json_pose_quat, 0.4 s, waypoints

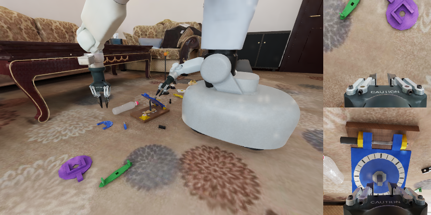R 420 -9 135, 16 81 -56, -99 17 -3, 31. L 436 464 211, 0 0 -100, 86 51 0, 24. Camera -126 840 474, 47 -78 -41, -86 -52 0
{"right": {"position": [0.420, -0.009, 0.135], "rotation": [0.366, -0.575, 0.671, 0.291], "gripper": 0.031}, "left": {"position": [0.436, 0.464, 0.211], "rotation": [0.002, 0.495, 0.869, -0.001], "gripper": 0.024}}

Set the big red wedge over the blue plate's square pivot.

{"right": {"position": [0.392, -0.136, 0.153], "rotation": [0.308, -0.655, 0.658, 0.206], "gripper": 0.071}, "left": {"position": [0.435, 0.464, 0.211], "rotation": [0.003, 0.495, 0.869, -0.001], "gripper": 0.025}}
